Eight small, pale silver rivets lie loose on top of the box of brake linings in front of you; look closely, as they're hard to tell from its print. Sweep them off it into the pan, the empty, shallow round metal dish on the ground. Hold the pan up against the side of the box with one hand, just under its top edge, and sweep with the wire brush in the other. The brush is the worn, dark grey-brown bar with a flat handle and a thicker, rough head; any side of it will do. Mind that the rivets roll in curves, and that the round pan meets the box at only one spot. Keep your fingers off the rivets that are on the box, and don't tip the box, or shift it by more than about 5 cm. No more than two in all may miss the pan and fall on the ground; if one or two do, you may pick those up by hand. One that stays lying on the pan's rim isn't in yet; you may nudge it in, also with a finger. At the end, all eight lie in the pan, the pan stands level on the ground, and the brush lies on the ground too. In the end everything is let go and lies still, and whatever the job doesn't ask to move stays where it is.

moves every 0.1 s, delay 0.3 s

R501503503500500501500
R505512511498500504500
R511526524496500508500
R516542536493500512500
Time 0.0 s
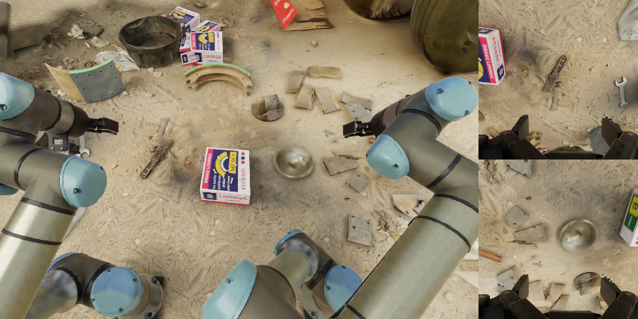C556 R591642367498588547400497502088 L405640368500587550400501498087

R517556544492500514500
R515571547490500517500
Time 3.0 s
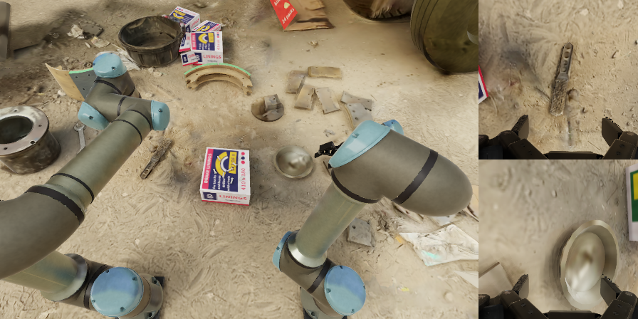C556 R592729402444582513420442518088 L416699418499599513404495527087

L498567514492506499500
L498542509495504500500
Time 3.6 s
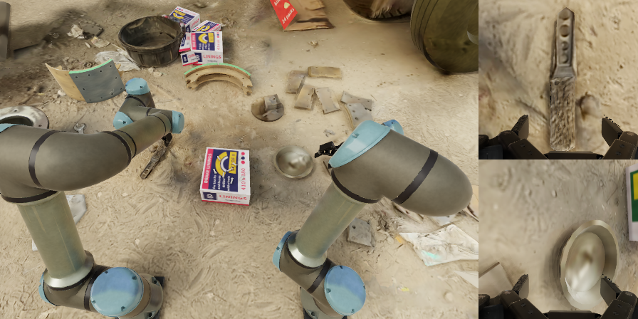C556 R592729402444582513420442518088 L415731426500600500407500536087

hold
hold
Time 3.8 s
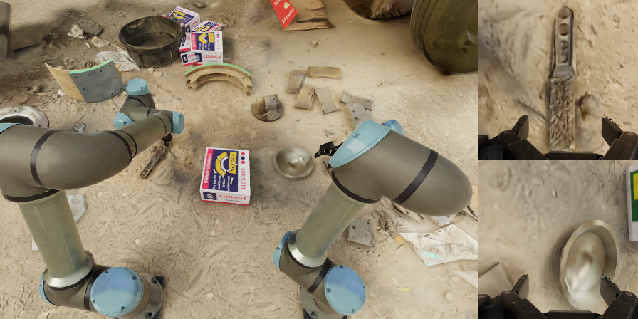C556 R592729402444582513420442518088 L415731427500600500407500536087

R496505501500500500460 L500505500500500500476
R493510502500500500460 L500510499500500500476
R490514503500500500460 L500515498500500500478
R490514502500500500460 L500516497500500500495
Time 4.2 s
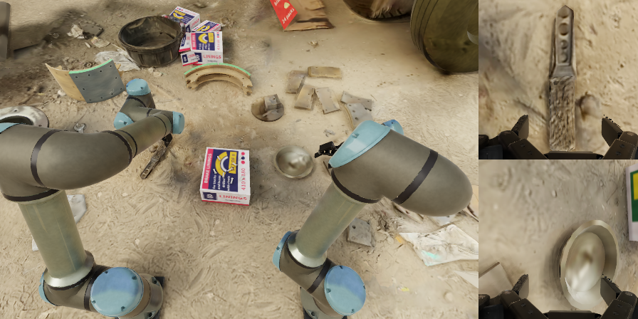C556 R592730402444582513420442518080 L415732427500600500407500536077

R490514502500500500471 L501516498
R490514501500500500481 L501516498
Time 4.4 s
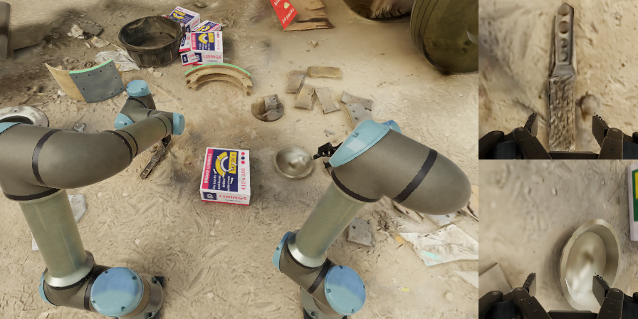C556 R591731403444582513420442518057 L415734427500600500407500536063

R490513502500500500491 L501516498
R490513501 L500515498
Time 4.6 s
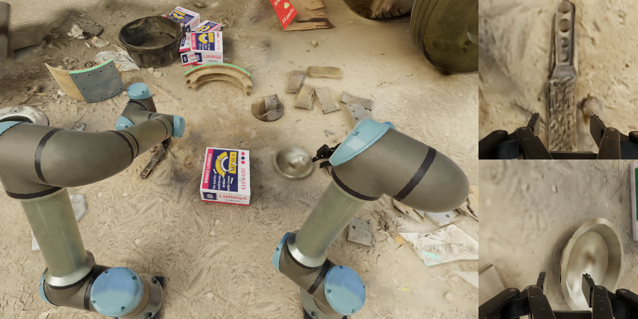C556 R589734403444582513420442518033 L415737426500600500407500536064

R491511501 L500513499
R493510500 L500511499
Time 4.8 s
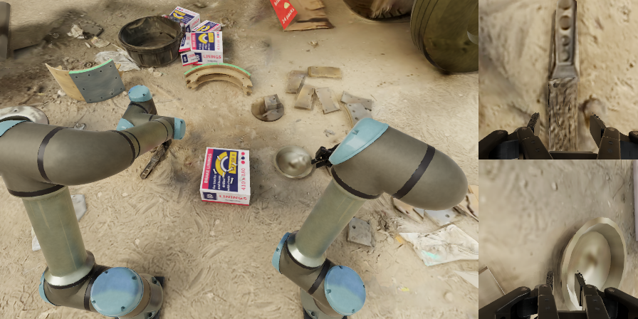C556 R587737404444582513420442518028 L415740426500600500407500536064

R494507501 L500508499
R495506500 L500507499
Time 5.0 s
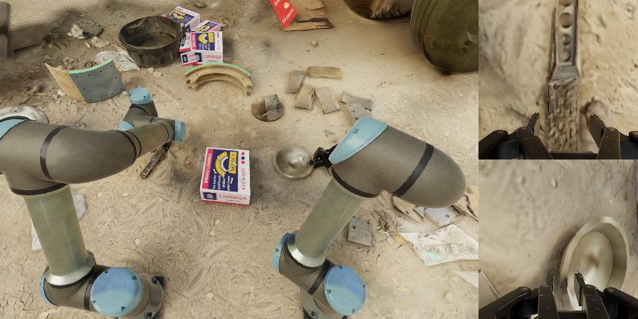C556 R586738404444582513420442518028 L415741426500600500407500536064

R497503500499500500472 L500504499499500500460
R499501499499500500472 L500503499499500500460
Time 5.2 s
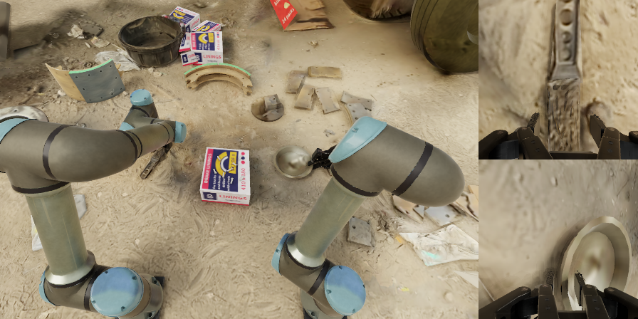C556 R585740404444582513420442518028 L415743426500600500407500536064

R499500500500500500473 L501501499500500500460
R500500500500500500487 L501500500500500500460
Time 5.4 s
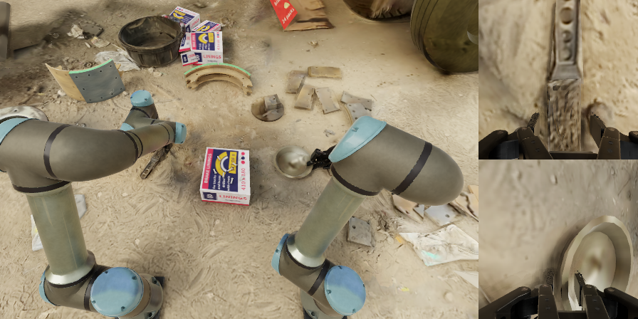C556 R585740404444582513420442518021 L415744426500600500407500536053

R500501500500500500488 L500500500500500500461
R500501499500500500488 L500500499499500500461
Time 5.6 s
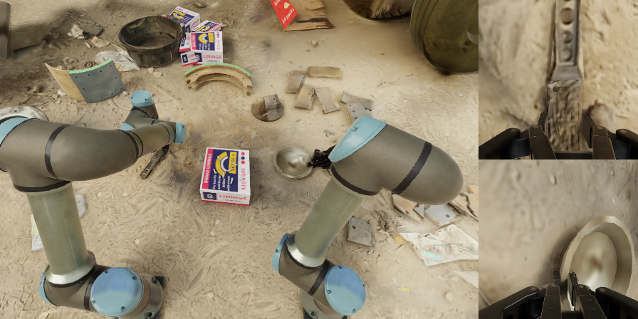C556 R584740404444582513420442518012 L415744426500600500407500536039

R500501499500500500488 L500500500500500500461
hold
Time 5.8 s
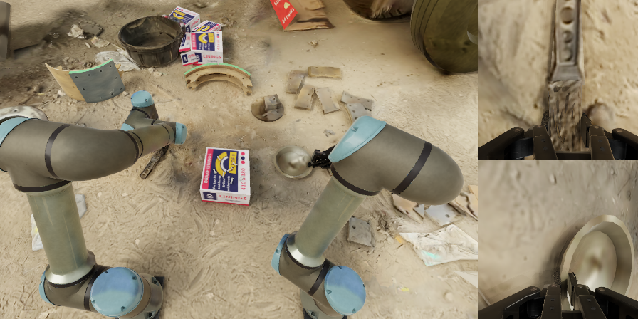C556 R584740404444582513420442518012 L415744426500600500407500536039

hold
hold
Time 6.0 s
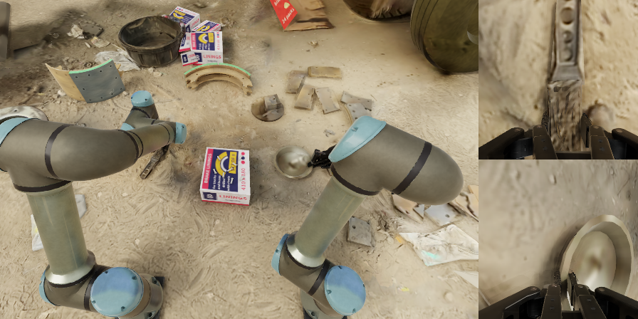C556 R584740404444582513420442518012 L415744426500600500407500536039

hold
R500495499 L500495500
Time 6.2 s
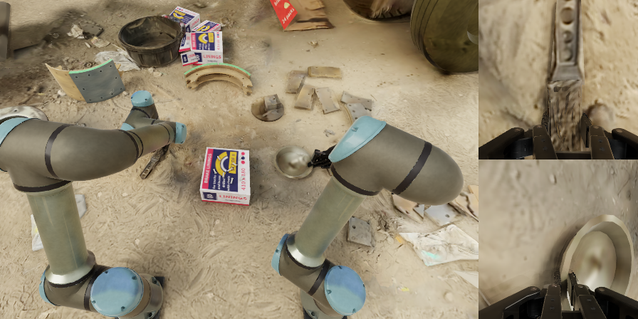C556 R584740404444582513420442518012 L415744426500600500407500536039

R500490499 L500489500
R500484500 L500484500
R501483501 L501482501
R501482501 L501482501
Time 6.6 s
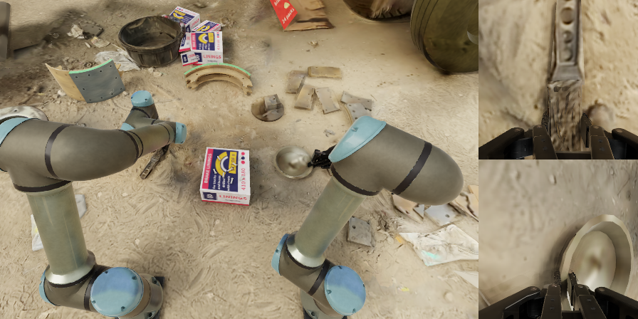C556 R584739404444582512420442518012 L415743426500600499407500536039

R500483501 L501482501
R501482501 L500482502
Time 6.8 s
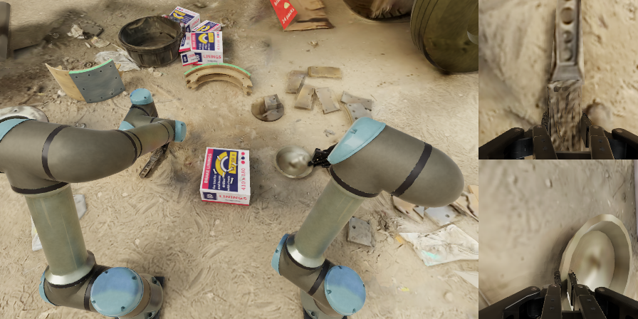C556 R584736404444582512420442518012 L415740426500600499407500536039

R500483501 L500483501
R500483501 L500482501
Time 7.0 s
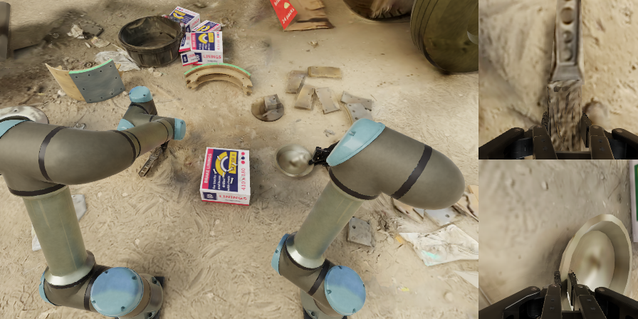C556 R584734404444582512420442518012 L415737426500600499407500536039

R500483501 L500482501
R500483501 L500482502
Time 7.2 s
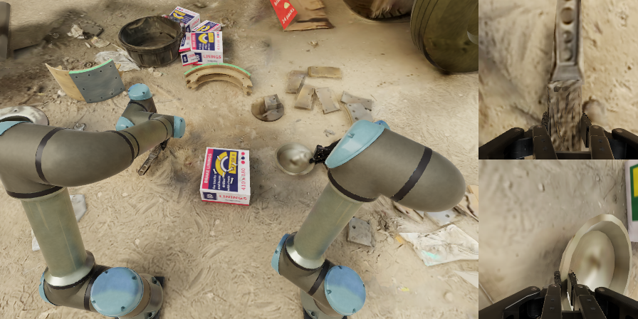C556 R584730404444582512420442518012 L415734426500600499407500536039

R500482501 L500482501
R500488501 L500488501
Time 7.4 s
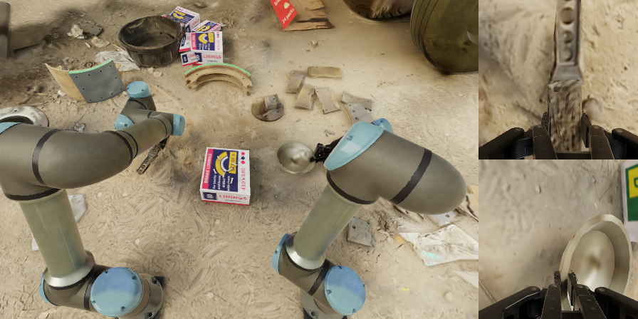C556 R584728404444582512420442518012 L415731426500600499407500536039

R500494501 L500493501
L500498501
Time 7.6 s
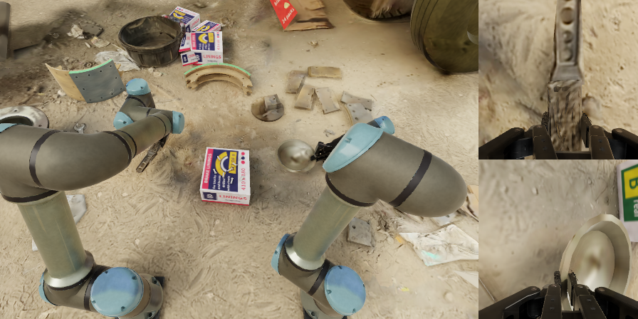C556 R584725404444582513420442518012 L415728426500600499407500536039

hold
hold
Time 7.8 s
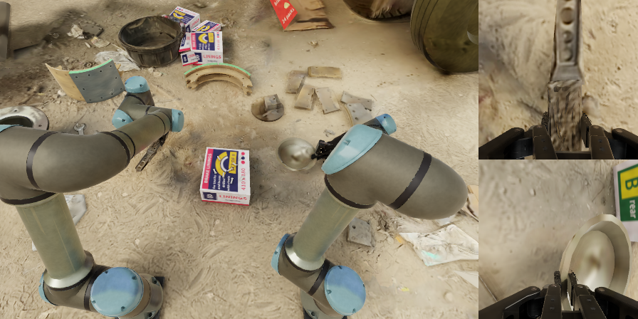C556 R584724404444582513420442518012 L415728426500600499407500536039

R492499496500501500490
R473499485500504501490
R449500470500508503490
R434502460500510504490
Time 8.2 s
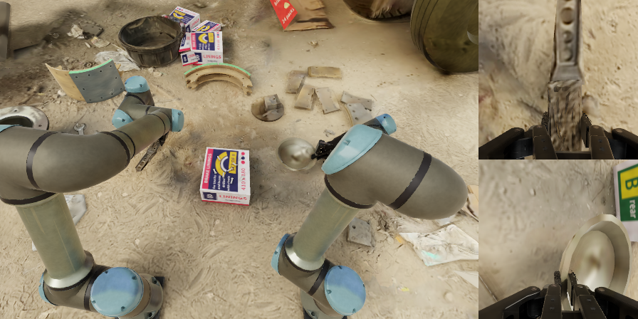C556 R583724403444582513421442519012 L415727426500600499407500536039

R436503458500509504490
R454502468500506503490
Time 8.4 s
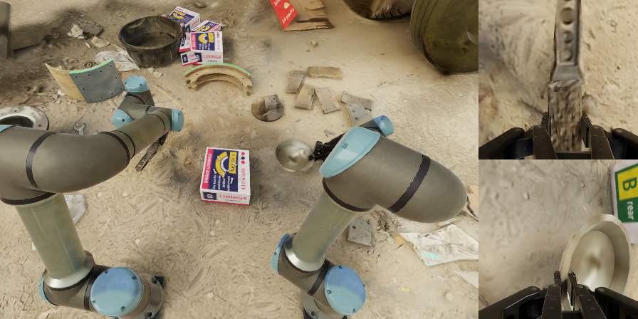C556 R576724399443581515422441522012 L415727426500600500407500536039

R478500484500503502490
R494499496
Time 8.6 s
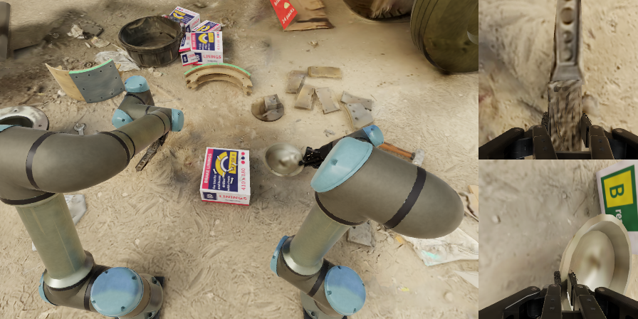C556 R562725390442579519425439527012 L415727426500600500407500536039

R500500500
hold
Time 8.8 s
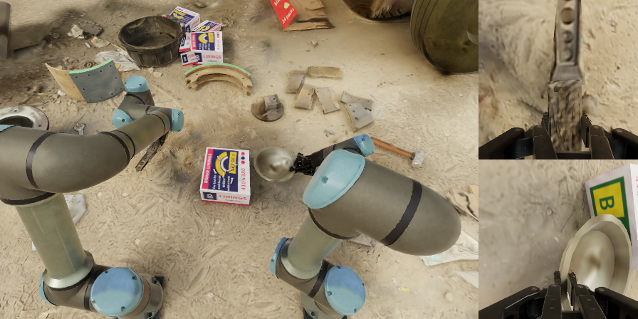C556 R558725388442579520427438528012 L415727426500600500407500536039

hold
L504499501
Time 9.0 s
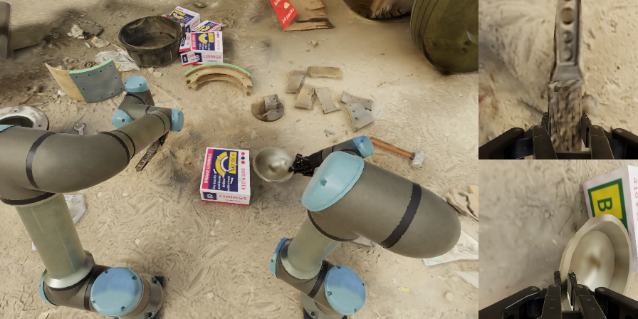C556 R558725388442579520427438528012 L416727426500600500407500536039

L515495505501497500490
L532490509501492500490
L549485512502488500490
L562482513502485500490
L570480512502484500490
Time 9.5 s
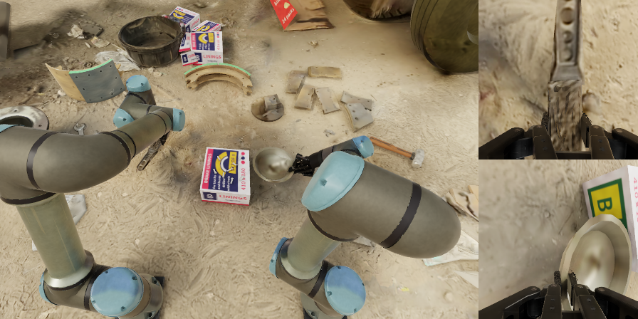C556 R558725388442579520427438528012 L420726427500600500406500533039

L575478509502482500490
L576478505502483499490
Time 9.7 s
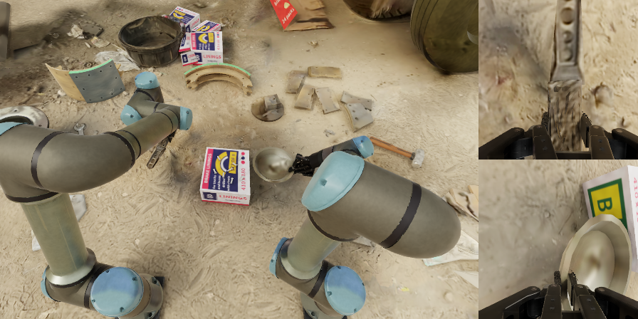C556 R558725388442579520427438528012 L433722430500600502402499522039

L572479501502484499490
L562481499502486499490
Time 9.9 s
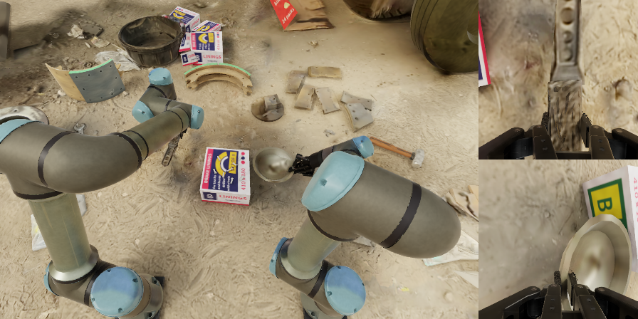C556 R558725388442579520427438528012 L447718431499600503401499511039

L549485498501488500490
L531491498501493500490
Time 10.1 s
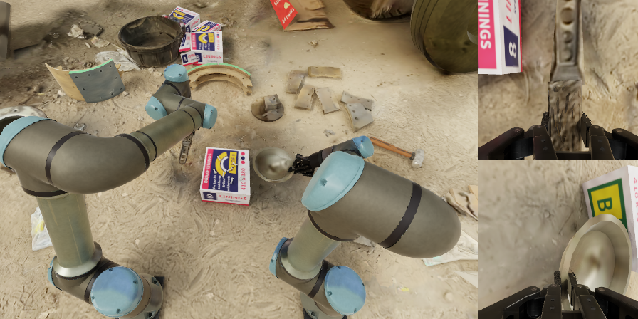C556 R558725388442579520427438528012 L457715431500600504400500504039

L515496499500497500490
L504501499
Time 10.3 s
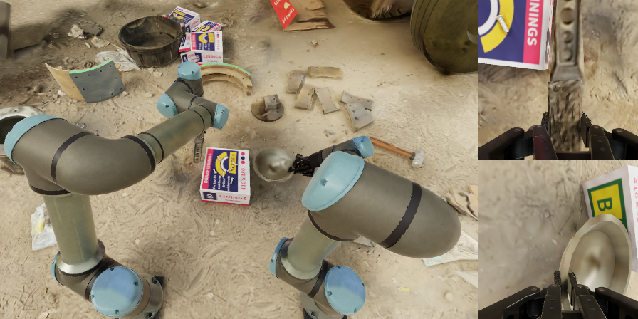C556 R558725388442579520427438528012 L468711430500600505400500494039

hold
hold
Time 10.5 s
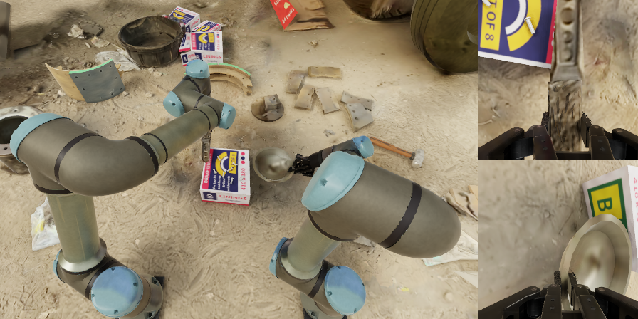C556 R558725388442579520427438528012 L470710430500600505400500493039

L500502500
L500502500
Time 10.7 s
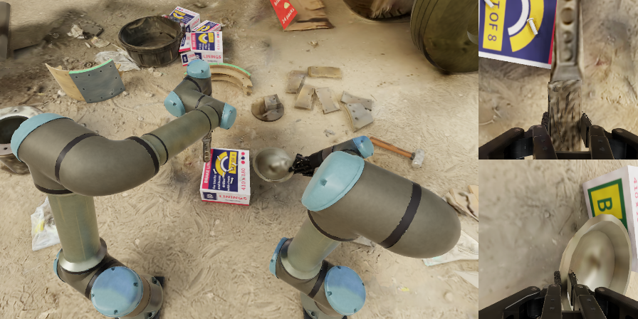C556 R558725388442579520427438528012 L470710430500600505400500493039

hold
hold
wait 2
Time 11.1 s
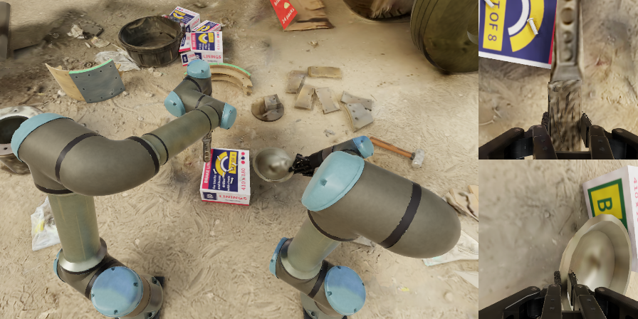C556 R558725388442579520427438528012 L470710430500600505400500493039

R499500501 L502506499
R498499501 L503511498
R497499501 L505516498
R497499501 L505516497
R497499502 L508514498
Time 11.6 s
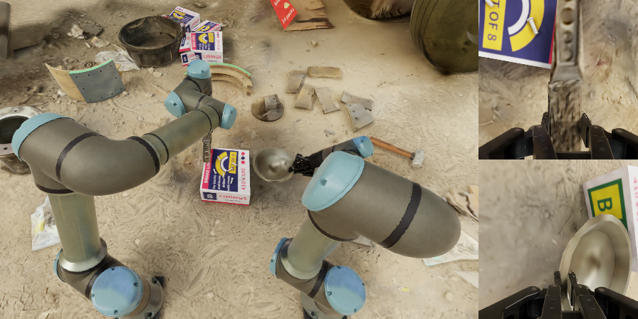C556 R558725388441579520427438529012 L470712430500600505400500492039

R497499502 L510512498
R497499501 L514507499
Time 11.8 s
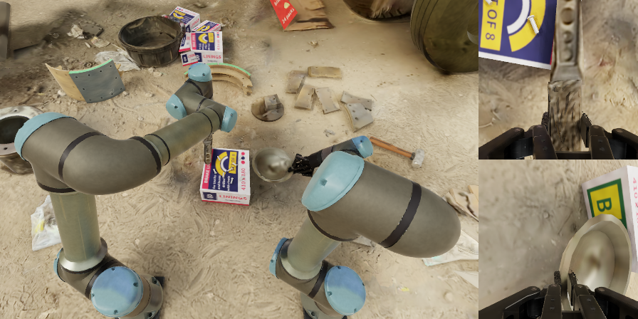C556 R557725388441579520427438529012 L471715430500600505400500492039

R498499501 L515504499
R498499501 L516501499
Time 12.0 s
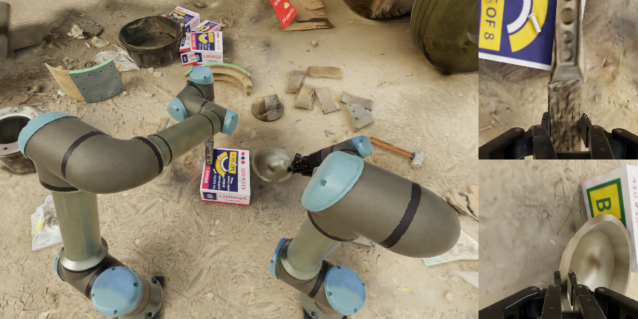C556 R557725388441579520427438529012 L474717429500600505400500492039

R498499502 L516500500
R497499502 L516500500
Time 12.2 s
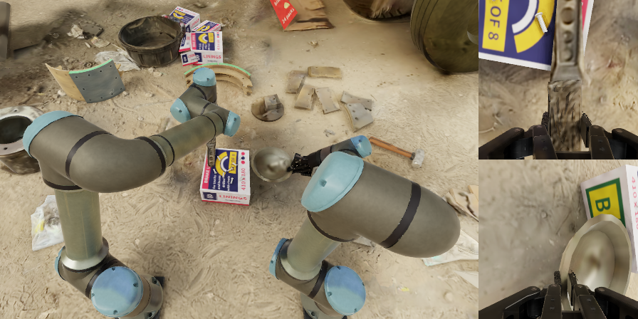C556 R557725388441579520427438529012 L476718429500600505400500492039

R497499502 L516500500
R498499502 L516500500
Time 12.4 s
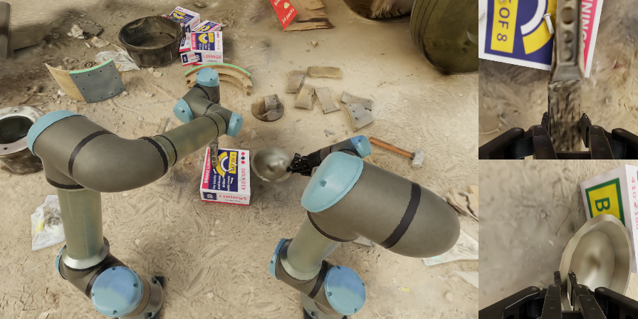C556 R556725389441579520427438529012 L478718429500600505400500492038

R498499502 L517500500
R499499501 L517500500
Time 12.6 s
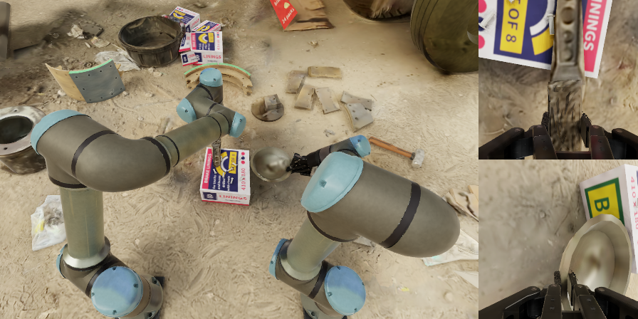C556 R555725389441579520427438529012 L482718429500600505400500492038

L516500500
L516500500
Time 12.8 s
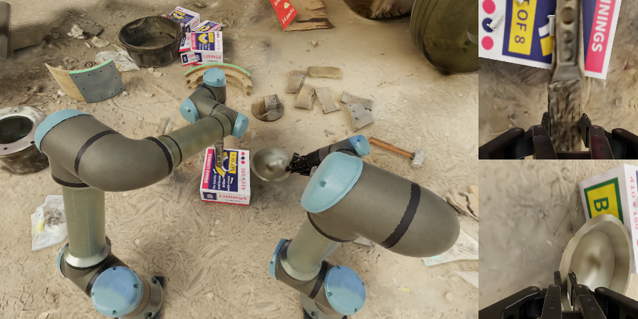C556 R555725389441579520427438529012 L484718429500600505400500492038

L516500500
L517501500
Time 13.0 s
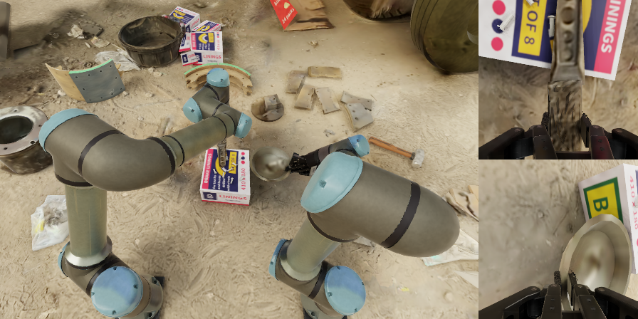C556 R555725389441579520427438529012 L487718429500600505400500492038

L516500500
L516500499
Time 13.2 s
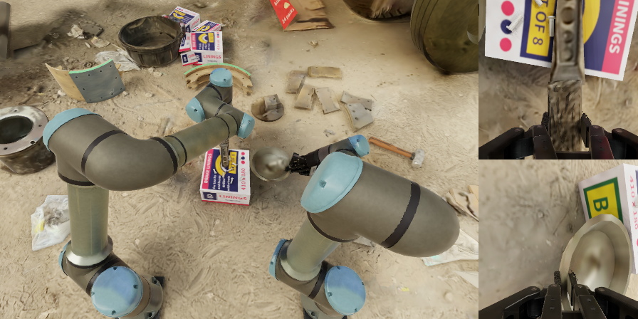C556 R555725389441579520427438529012 L490718429500600505400500492038

L516500498
L516501496
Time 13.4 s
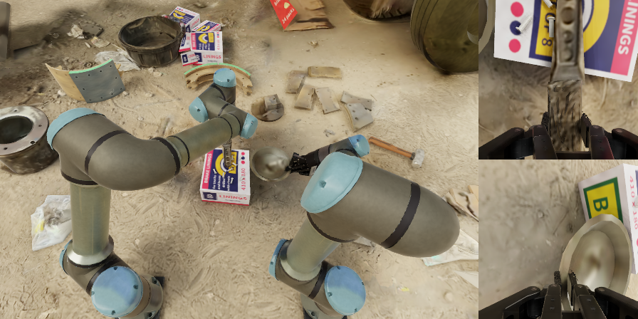C556 R555725389441579520427438529012 L493718429500600505400500492038

L515500495
L515500494
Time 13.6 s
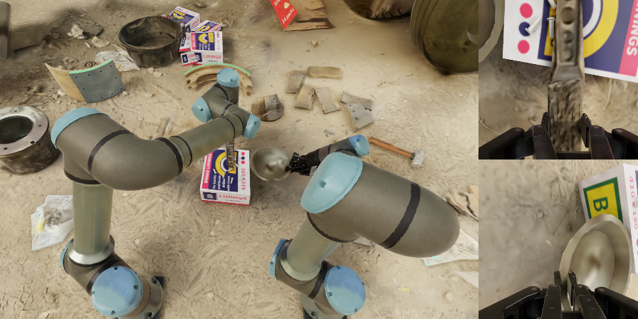C556 R555725389441579520427438529012 L495718429500600505400500492038

L515500495
L516500496
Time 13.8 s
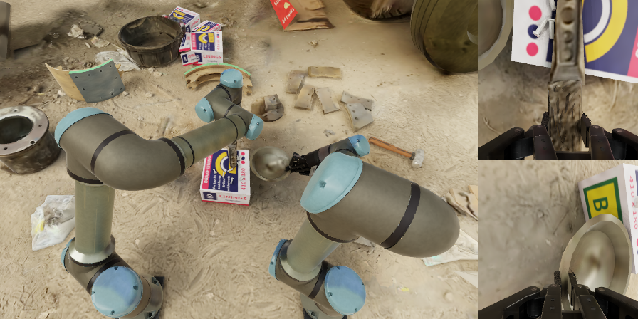C556 R555725389441579520427438529012 L499718427500600505400500492038

L516500498
L517500499
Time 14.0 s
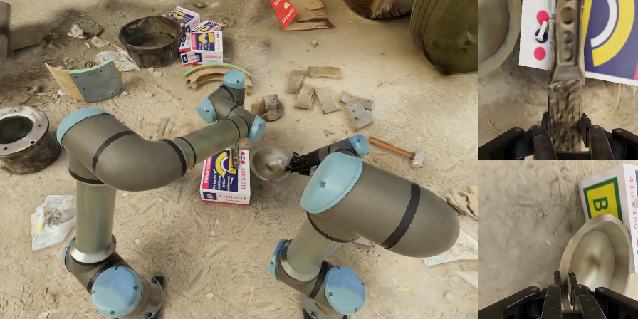C556 R555725389441579520427438529012 L501718427500600505400500492038

L516501500
L516500500
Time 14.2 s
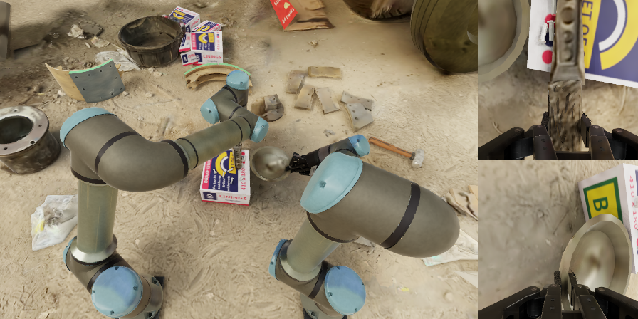C556 R555725389441579520427438529012 L503718426500600505400500492038

L515500500
L511500500
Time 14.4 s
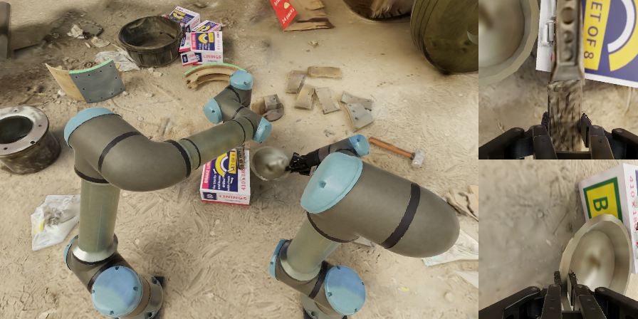C556 R555725389441579520427438529012 L507718426500600505400500492038

L510501500
L510500500
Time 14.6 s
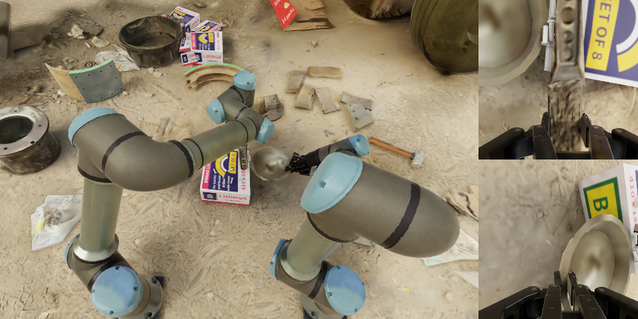C556 R555725389441579520427438529012 L510718426500600505400500492038

L511500500
L509499500
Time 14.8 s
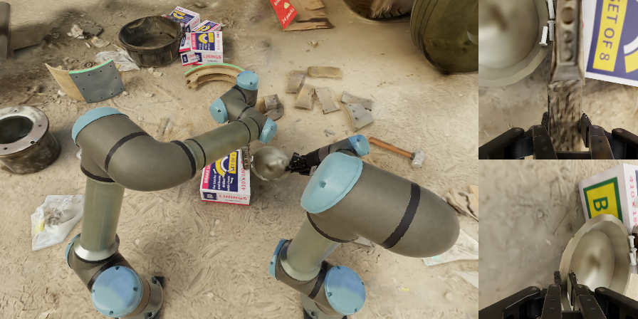C556 R555725389441579520427438529012 L510718426500600505400500492038

L509500500
L509499499
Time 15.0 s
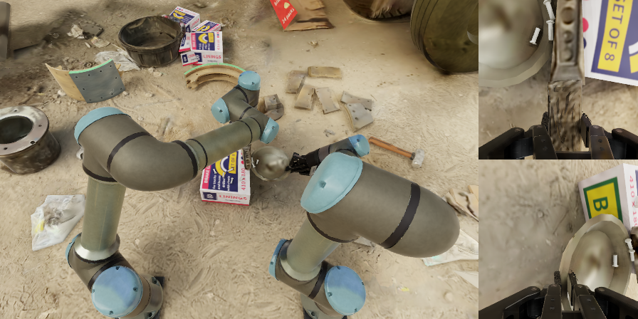C556 R555725389441579520427438529012 L513718426500600505400500492038

L508499499
R502497499500492500490 L505494500
